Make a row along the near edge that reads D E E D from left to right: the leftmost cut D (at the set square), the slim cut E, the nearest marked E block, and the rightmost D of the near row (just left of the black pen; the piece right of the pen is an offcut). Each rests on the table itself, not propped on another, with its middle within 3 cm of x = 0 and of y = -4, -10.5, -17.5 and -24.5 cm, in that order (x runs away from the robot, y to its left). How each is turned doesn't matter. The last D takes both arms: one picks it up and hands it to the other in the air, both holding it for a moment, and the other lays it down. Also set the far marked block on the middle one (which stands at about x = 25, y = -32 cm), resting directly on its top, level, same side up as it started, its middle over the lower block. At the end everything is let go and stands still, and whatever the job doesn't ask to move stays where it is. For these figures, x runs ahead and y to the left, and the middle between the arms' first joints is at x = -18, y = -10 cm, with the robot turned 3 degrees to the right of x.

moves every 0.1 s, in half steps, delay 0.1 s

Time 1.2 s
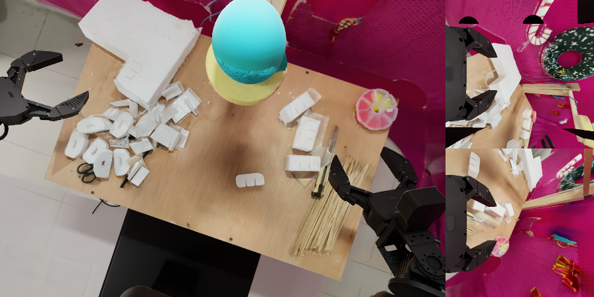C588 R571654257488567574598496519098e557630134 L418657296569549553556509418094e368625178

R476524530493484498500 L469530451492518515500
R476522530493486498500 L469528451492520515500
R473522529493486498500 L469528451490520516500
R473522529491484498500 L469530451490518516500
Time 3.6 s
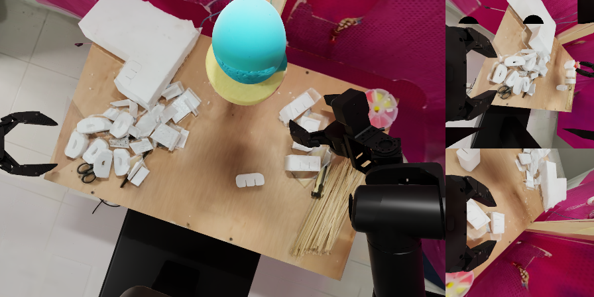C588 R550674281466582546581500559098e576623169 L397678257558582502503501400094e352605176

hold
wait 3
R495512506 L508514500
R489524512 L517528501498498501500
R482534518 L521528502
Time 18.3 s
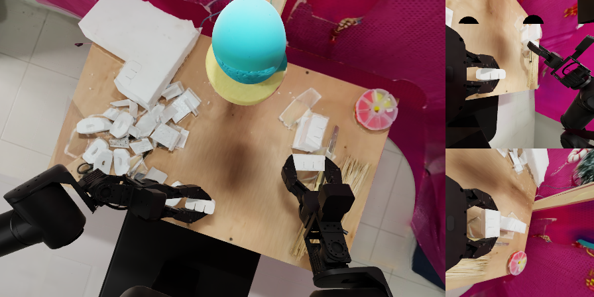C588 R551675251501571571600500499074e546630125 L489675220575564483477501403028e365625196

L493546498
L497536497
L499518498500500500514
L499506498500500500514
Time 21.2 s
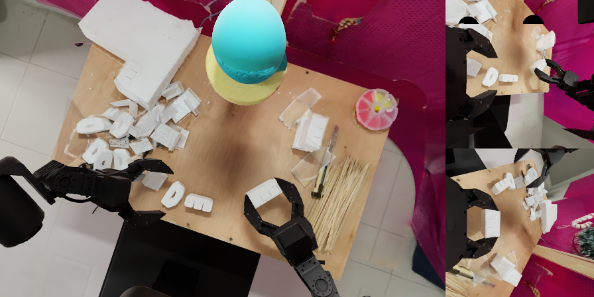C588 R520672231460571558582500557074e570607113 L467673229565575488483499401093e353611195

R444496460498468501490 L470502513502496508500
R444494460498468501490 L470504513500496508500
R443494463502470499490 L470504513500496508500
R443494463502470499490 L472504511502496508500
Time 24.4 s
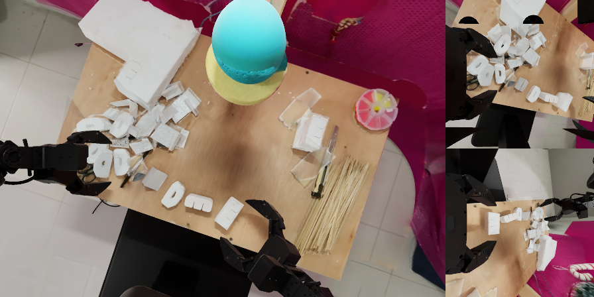C588 R504671215441571540556500583100e583594118 L428678246535594501501500400093e346598193

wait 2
L507520502501498502500
L515540502499494502500
L518544497
L516540499
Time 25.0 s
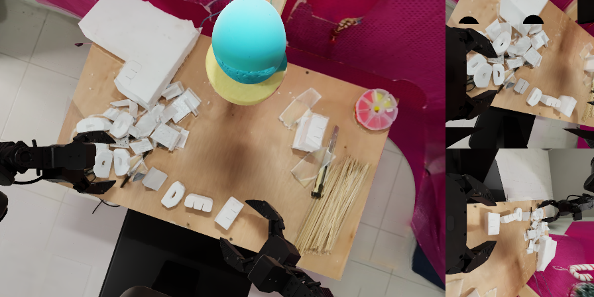C588 R504671215441571539556500583100e584594118 L430685247534594502504500400093e347600196

L510524499
L504510499
L502502499502498499461
L500500500500498500461
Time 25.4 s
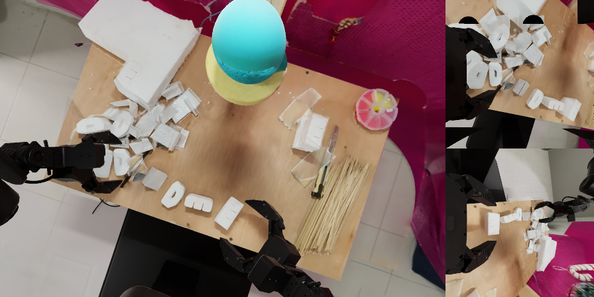C588 R504671215441571539556500583100e584594118 L432688247534594502504500400090e348602198

L501498498500500500469
L502498499500500500486
L502498499500500500489
L501498502500500500489
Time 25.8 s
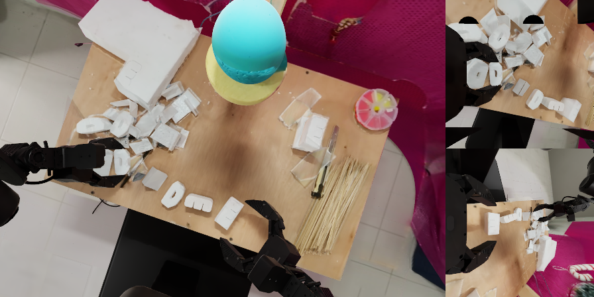C588 R504671215441571539556500583100e584594118 L431688246533594502505500400067e348602198

L506480500500500500489
L512460498
L513438502
L511428503
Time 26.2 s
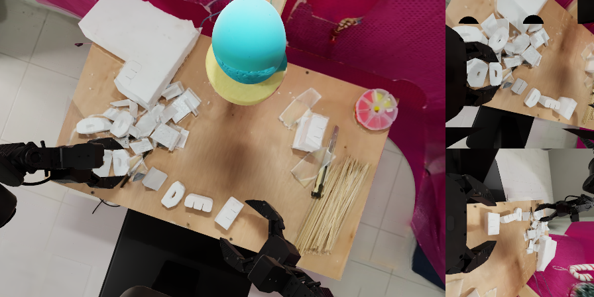C588 R504671215441571539556500583100e584594118 L433681246533594501505499400067e347601199

L507456504
L505486503
hold
hold
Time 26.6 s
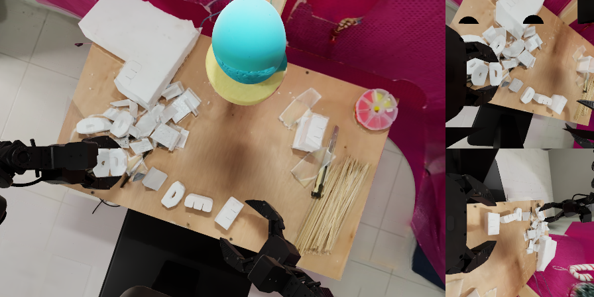C588 R504671215441571539556500583100e584594118 L434676246533594502505500400067e347600199

R499494502498500507460 L508492498502502493490
R495490506493502512460 L516486497505504488490
R500486515490506522465 L525480494507504481490
R497478520488506529480 L534474494507504475490
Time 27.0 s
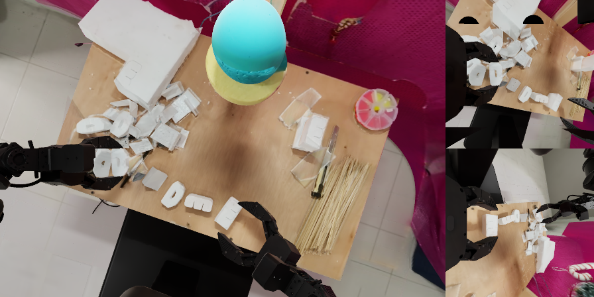C588 R502668214434566536555511583064e583596118 L438673246542591504502503400067e347601193

R503478524486508531495 L536472494508504472490
R501476525487508533500 L536470495510504472490
R501476525487508533500 L538470493510506470490
R499476523485508534500 L538470493510506470490
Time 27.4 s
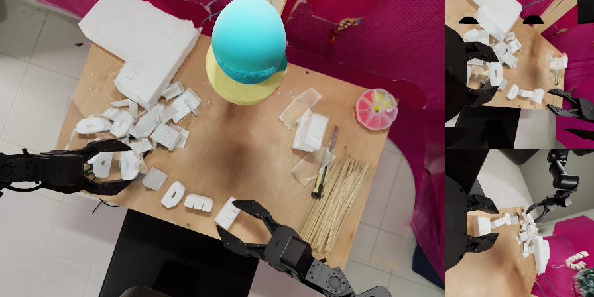C588 R501663217422553532554531579059e580600118 L445666245558581507499510400067e349602182

R499476523485508534500 L536472495510504470490
R498478521485508534500 L538472495508504471490
R496478520485508534500 L538472493508504472490
R494478521485508534500 L540470494510506470490
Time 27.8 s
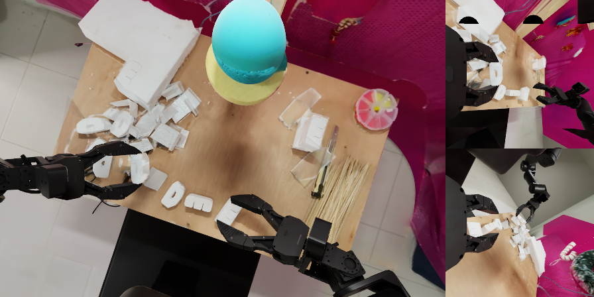C588 R499657221411533532545555571059e576607120 L455659244577563510498519402067e353604173

R494476521483506534500 L540470494510506470490
R493476519483506534500 L541472496510504470490
R496476520485506534500 L542470494510506470490
R493478519484506536500 L540470494508506471490
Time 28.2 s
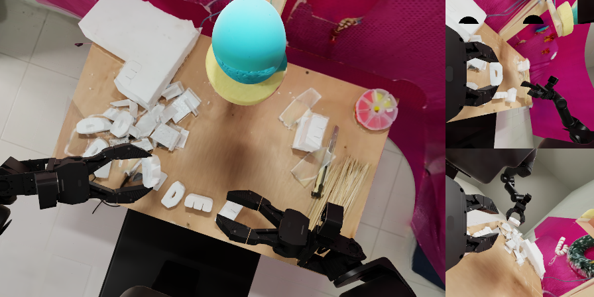C588 R498651225406513532531572562059e573613123 L464652242589544510498527404067e356609172

R493478519484508536500 L540468494510506470490
R491478517483506534500 L542468494510506470490
R491476517483506534500 L542470494510506470490
R493476519486506536500 L543468496510506470490
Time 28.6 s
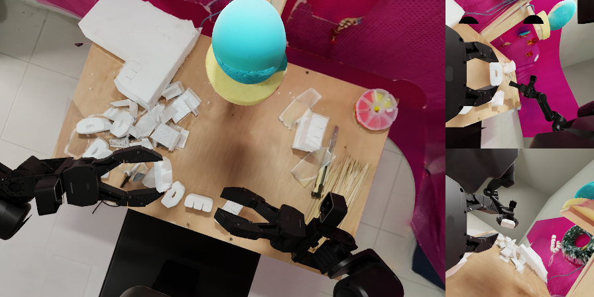C588 R496645228407493537513585551059e568619125 L472644241597522508500534406067e361616173

R493478517484506536500 L544468495509506468490
R492480515484506532500 L541470496508506471490
R493488511491504519500 L527484498505502482490
R494492508493502517500 L520486498504502486490
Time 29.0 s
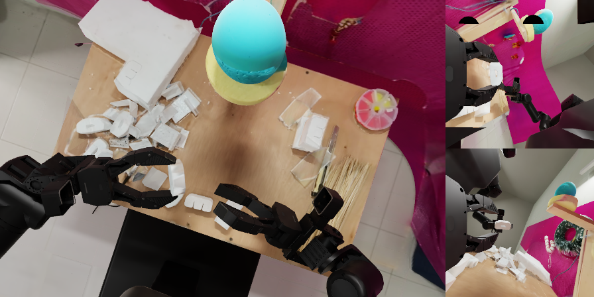C588 R495641231412477541497590543059e564623126 L479639240600504505503539408067e366623176

R495488510491502519500 L522484496504504486490
R494490508491502517500 L520484496504504486490
R493494506493502512500 L516488497505502488490
R495496506495502510500 L512492498503502491490
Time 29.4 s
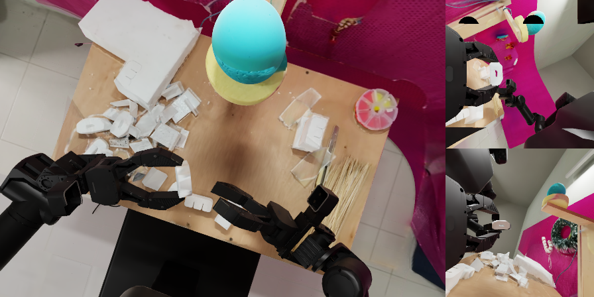C588 R495638232416469544487591539059e561625127 L483636239600495503505542409067e371627178

R495496506495500510500 L512494498502502493490
R495496504497500509500 L511492497502502493490
R495496504496502507500e481510499 L511492497502502491490
R495494504495502510500 L511492497502502491490
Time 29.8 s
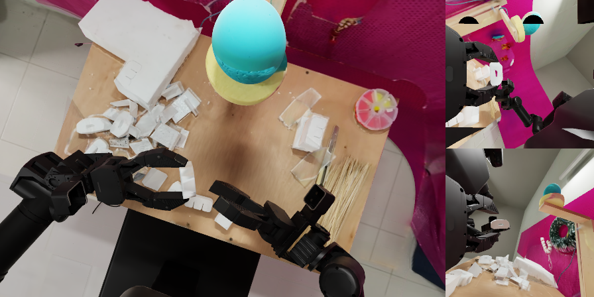C588 R494637233418465546481591536059e559626127 L485634239599489502507543410067e374630179

R499496502496502507500 L508496498
hold
R498504501
hold
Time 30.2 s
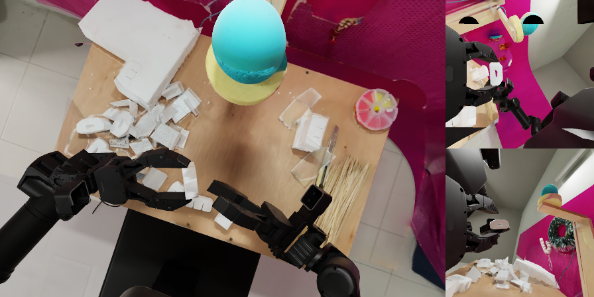C588 R494636233420463547478591535059e557627127 L486634239599486501507543410067e375631180

hold
R482496510
R469490515
R467484516
R479490508
R483490507
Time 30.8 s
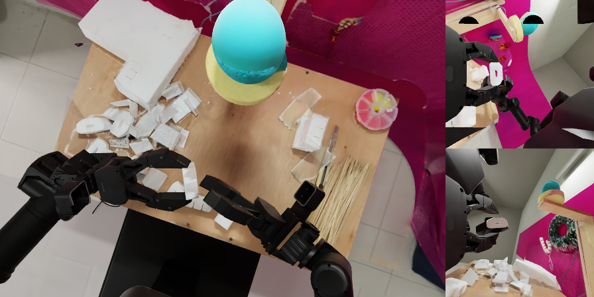C588 R490635236420463548478591534059e554629128 L486633239599486501507543410067e375631179

R481492508
R481490508
R485492506
R487492506
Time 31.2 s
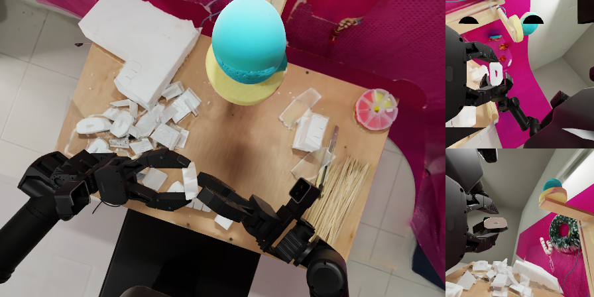C588 R487634238420463548478591534059e553630129 L486633239599486501507543410067e375631179

R485494505
R485494505
R487494504
R492494502502498499462
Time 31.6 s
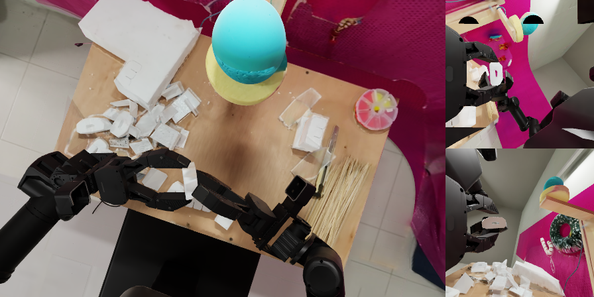C588 R484633239420463547478591534059e552631130 L486633239599486501507543410067e375631179

R496496501500498500462
R498498501500500500470
R498500499499500498487
R498500499500500500489
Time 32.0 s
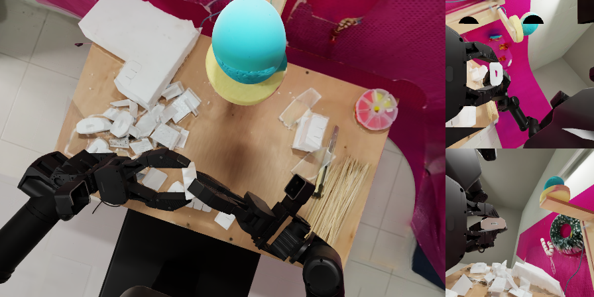C588 R484632239420463547478591535033e552631130 L486633239599486501507543410067e375631179

R498502499500500500490
R498502499500498500490
hold
hold
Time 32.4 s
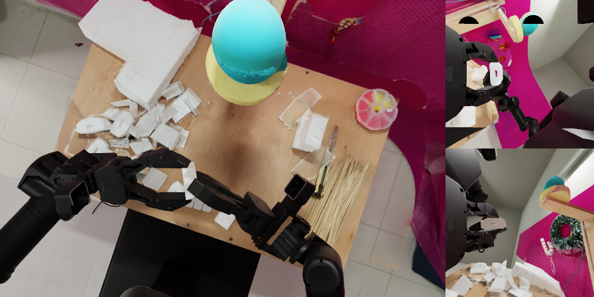C588 R484632239420463547478591535032e552631130 L486633239599486501508543410066e375631179

hold
hold
hold
L500500500502500499526
L500500500502500499526
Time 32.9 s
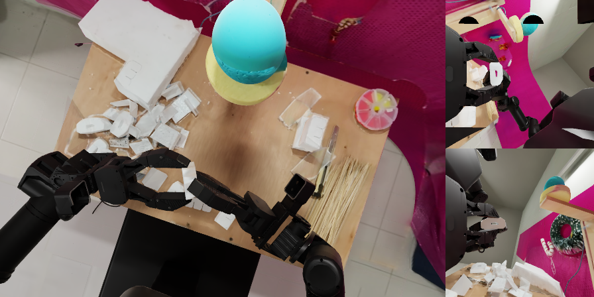C588 R484632239420463547478591535032e552631130 L486633239599486501507544410070e375631180

L501498502500500500520
L499498502500500500509
R521508500505498494490 L482500501
R541514498507496489490 L463502501
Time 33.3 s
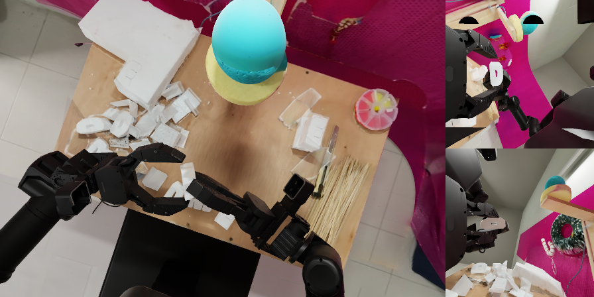C588 R484633238419463545478591535032e554630131 L485633238599486501507544411091e374630180

R546522493515494479490 L446510501
R537524485519490471490 L438512502
R531522485521488471490 L434512503
R526520484522488470490 L434512503
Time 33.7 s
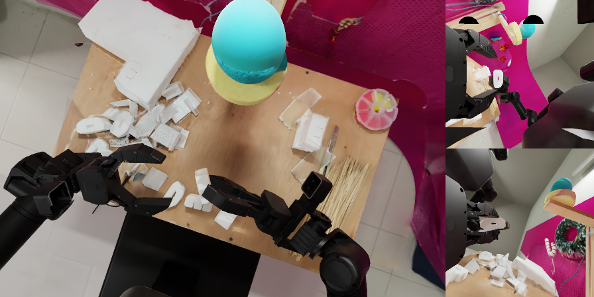C588 R492638235410474535491589545032e562627134 L474635238599485500507544411091e370627179

R524520482522488470490 L442512503
R525520480521486471490 L449512503
R525520480521486471490 L470506503
R523520480522488470490 L489504503
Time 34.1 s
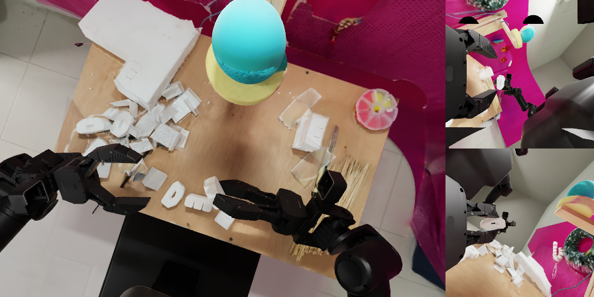C588 R497643231403490523505582557032e571623136 L464637238599486501507544411091e366624179

R521520479523488472490
R523520479521486473490
R523522479521486471490
R523520479521486471490
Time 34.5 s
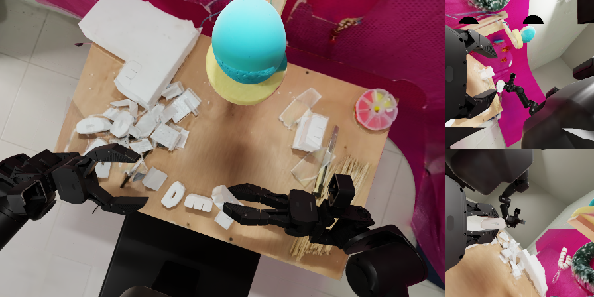C588 R502649227401508514516569570032e577617136 L464637238599486501507544411091e366623179

R522520477521486473490
R522522477521486473490e518476490
R522522477521486471490e516476489
R523520479521488471490
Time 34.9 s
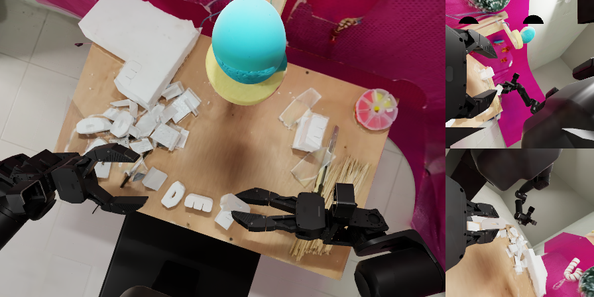C588 R507654223404528507521554582032e582611135 L464637238599486501507544411091e366623179

R522520477521486473490
R522522477521486473490
R522520477521486471490
R522522477521486471490
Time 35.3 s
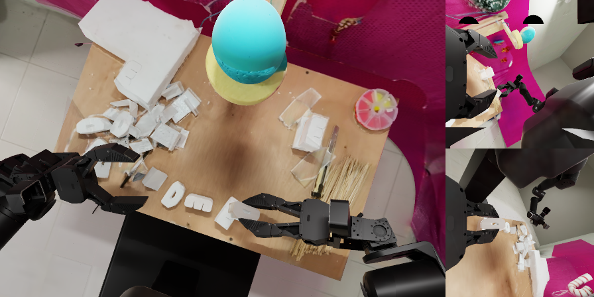C588 R511658219410544504522538590032e585606133 L464637238599486501507544411091e365623179

R522522475521486473490
R522522475519486473490
R522524475519486471490
R520524477521486471490
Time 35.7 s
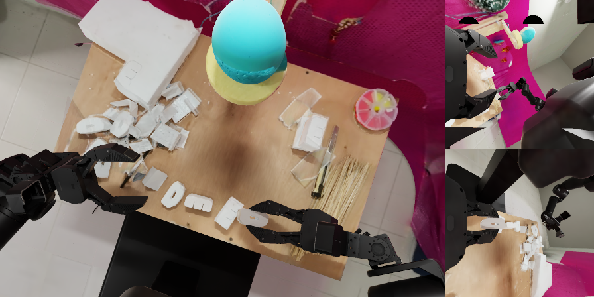C588 R517664214423564504519516597032e589597129 L464637238599486501507544411091e365623179

R517534474519486473490
R517544474518488476490
R511552480510492484490
R504558486504496493490
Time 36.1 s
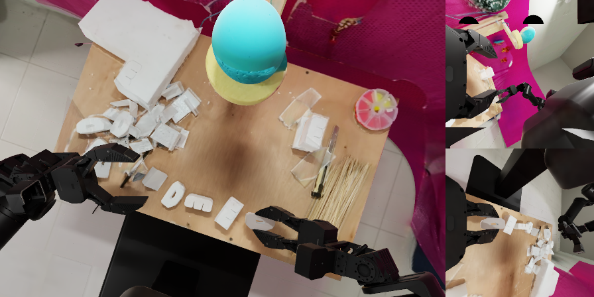C588 R521673211435576507512501599032e590593127 L464637238599486501507544411091e365623179

R502558493
R499550496
R498538501
R498530501
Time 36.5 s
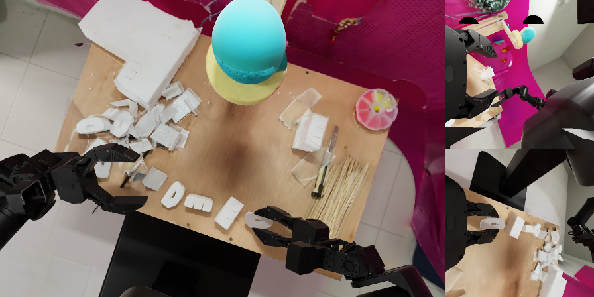C588 R521682210436577507512500599033e589596128 L464637238599486501507544411091e365623179

R499514502500500500516
R499502502500500500516
R499498502500500500513
R498498499501500502506
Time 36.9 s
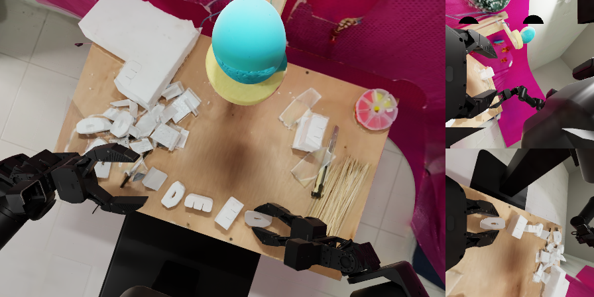C588 R522685210437577507512500599044e589597129 L464637238599486501507544411091e365623179

R496468499
R498442501
R501446504e505478490
R502460508e500494494
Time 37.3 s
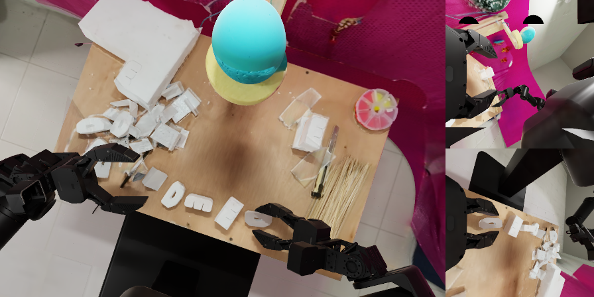C588 R521678210436577507512500599048e590594128 L464637238599486501507544411091e365623179

R503464516
R504466520
R503474516
R502478514
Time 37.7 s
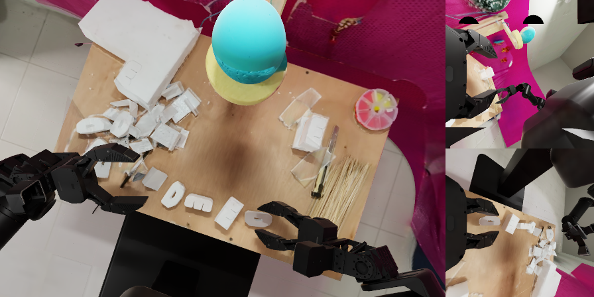C588 R522672213436576507512501599048e590593128 L464637238599486501507544411091e365623179

R501482510
R503484510
R502486508
R500486508
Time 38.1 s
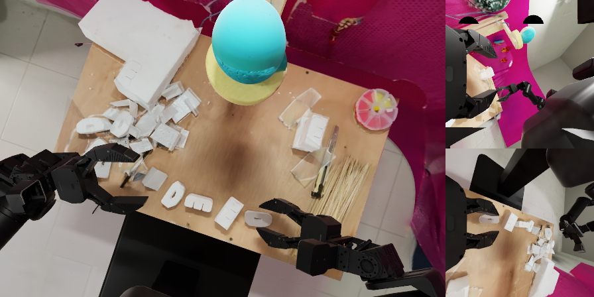C588 R523669215436576507512500599048e591593129 L464637238599486501507544411091e365623179

R500484508
R500488506
R501494504
R500496500
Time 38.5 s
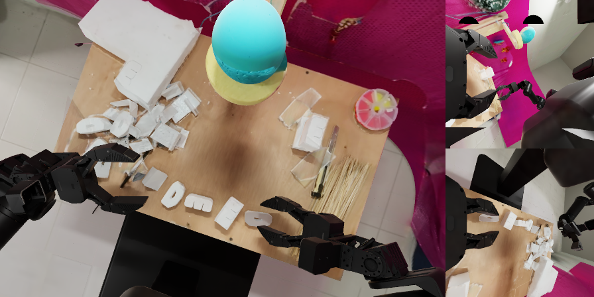C588 R523667216436577508512500599048e591592130 L464637238599486501507544411091e365623179

hold
hold
R498498499
R498498499
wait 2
L498508501498502509480
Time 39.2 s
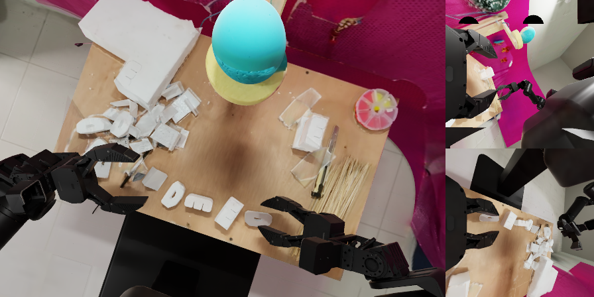C588 R523667216436577508512500599048e591592130 L464637238599486501507544411091e365623179

L494514502496504516480
L488522502497506524484
L486530502497508530494
L484532503496508535500
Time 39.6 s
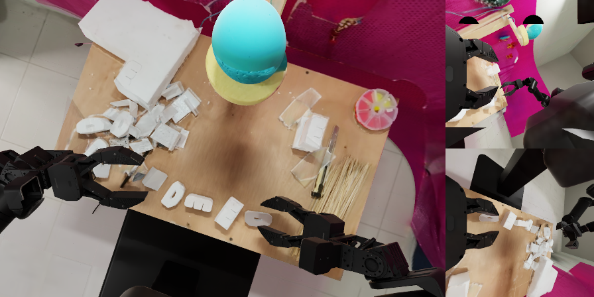C588 R523667216436576508512500599048e591592130 L462641239600500498498542409073e360618181

L484532501496510535500
L482532501496510535500
L482534501496510537500
L484532501496510535500
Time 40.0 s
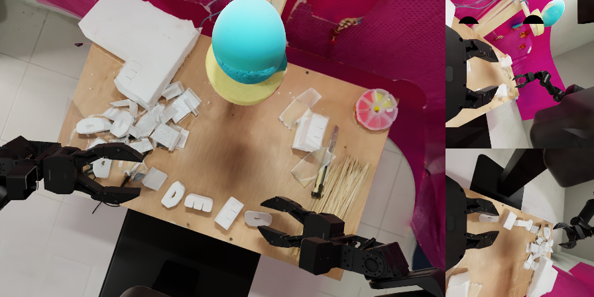C588 R523667216436576508512500599048e591592130 L458650240595529490480535408072e352609187

L484532501496510535500
L484534501496510535500
L484532501496512535500
L484532501496512535500
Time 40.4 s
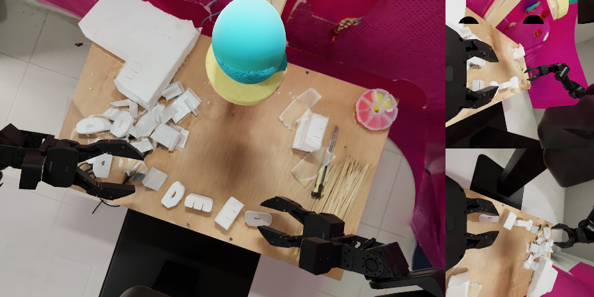C588 R523667216436576508512500599048e591592130 L454657240586549483468525409072e348602193

L484530501498510534500
L484530503498510534500
L484530503496510535500
L492516500497508520500
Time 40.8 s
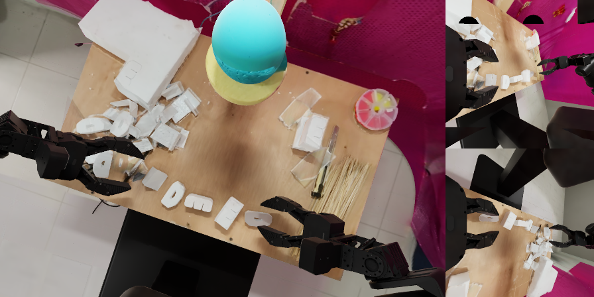C588 R523667216436576508512500599048e591592130 L450664241569568476457512411072e346596204

L495514497499508517500
L491522498496506522500
L492518500497506520500
L496510499499504511500
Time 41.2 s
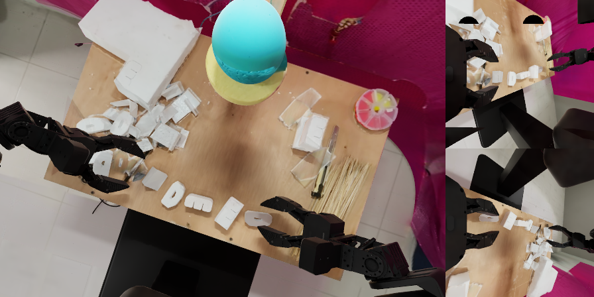C588 R523667216436576508512500599048e591592130 L447669241555578471451502413072e346590216

L498508499498504509500
L496510499498504513500
L495512504500504515500e510510518
L496510501500504513500e510528505
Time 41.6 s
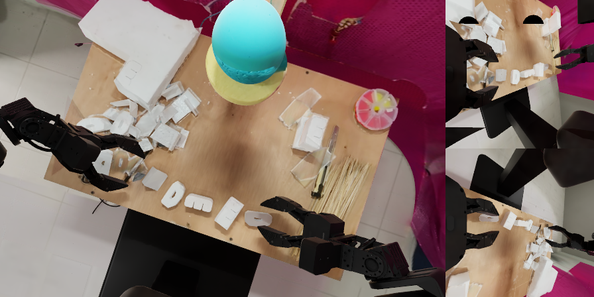C588 R523667216436576508512500599048e591592130 L446671241548582469449497414072e347589221

L498510501497504511500
L500506500498502507500
L504500501
hold
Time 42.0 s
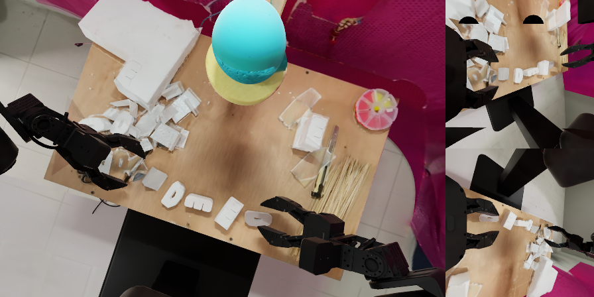C588 R523667216436576508512500599048e591592130 L445673242542585467448493415072e349594222

hold
hold
L508512493
L514526490
L520536482
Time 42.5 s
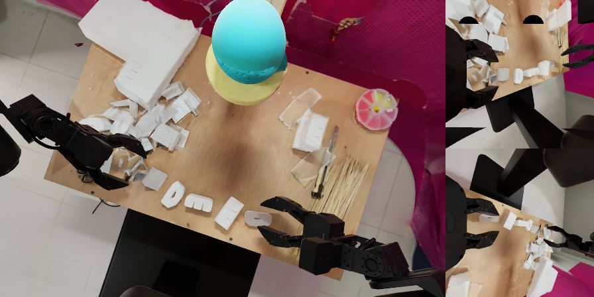C588 R523667216436576508512500599048e591592130 L446674241542585467448493415072e350596221

L522542483
L520538484
L516534485
L513528488
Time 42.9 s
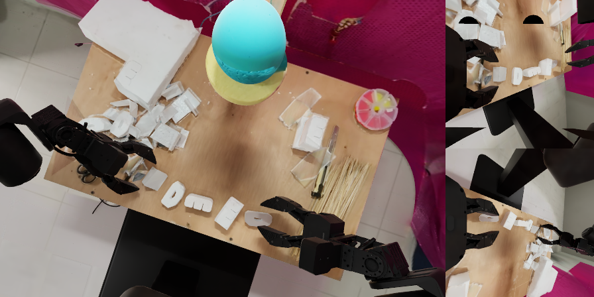C588 R523667216436576508512500599048e591592130 L451683237542585467448493415072e353604219

L512524490
L507516496
L503508497
L501502502502500499466
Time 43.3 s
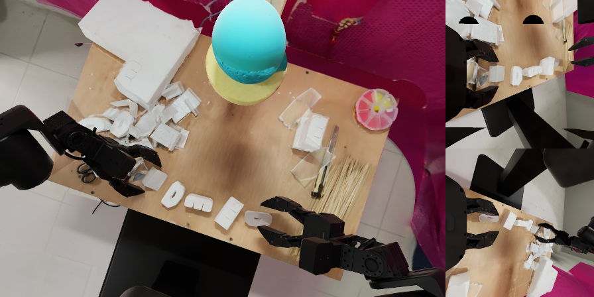C588 R523667216436576508512500599048e591592130 L452686236542585467448493415072e355608218

L501502502502500499466
L500500500500500500474
L500500500500500500489
L498500501500500500491
